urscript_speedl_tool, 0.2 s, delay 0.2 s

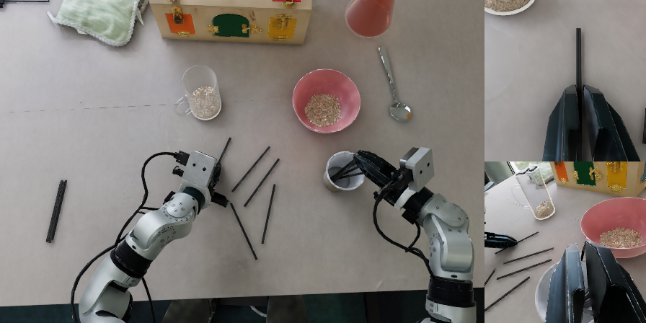R 198 724 179, -69 23 68, 72 29 63, 4. L -61 850 193, 35 63 70, 92 -7 -40, 6. Camera 860, -1 97 23, 100 1 0

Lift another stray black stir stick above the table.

speedl(in_tool([0.000, 0.000, 0.000, -0.01, 0.00, -0.01]), a=5) # right
rq_move(216) # right
speedl(in_tool([0.005, 0.001, 0.000, -0.01, 0.03, 0.02]), a=5) # left
rq_move(255) # left
